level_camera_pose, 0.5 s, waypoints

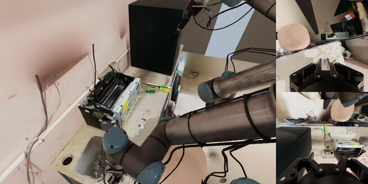R 222 285 842, -43 89 16, -35 0 -94, 87. L -66 689 220, 0 100 0, -59 0 -81, 22. Camera 711, 0 67 75, 100 0 0
R555571461457589516465500406087 L483672305500600500441500419022

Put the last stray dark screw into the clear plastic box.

L483674305500600500441500419017
